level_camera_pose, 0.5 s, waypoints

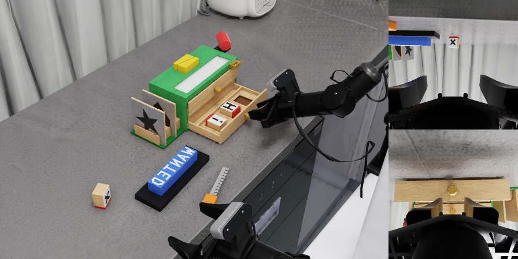R 163 747 995, -71 49 50, -59 -2 -81, 36. L -5 701 582, -78 14 61, -61 3 -79, 89. Camera 806, 0 63 78, 100 0 0
R541687499429549550441498419036 L499675396422514561439503421089

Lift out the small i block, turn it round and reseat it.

R535664497411542517463455419036
